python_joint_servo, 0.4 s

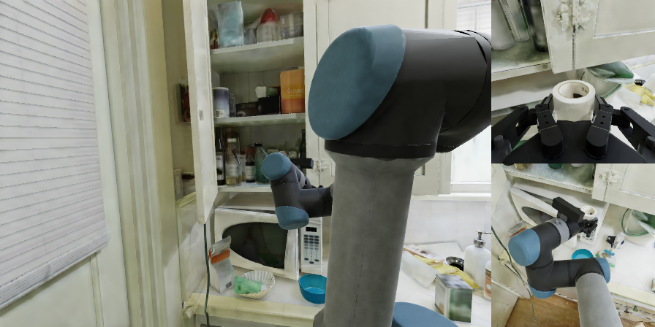R joints -202 -98 132 -179 -129 24, 438 -198 355, 35 -82 -46, -92 -40 2, 57. Camera -157 427 554, 85 -52 -9, -52 -85 -3
arm.servo_j([-3.520, -1.702, 2.311, -3.116, -2.254, 0.415])
arm.gripper.move(0.057)

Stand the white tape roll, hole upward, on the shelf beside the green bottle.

arm.servo_j([-3.353, -1.327, 1.931, -3.324, -2.515, 0.344])
arm.gripper.move(0.017)
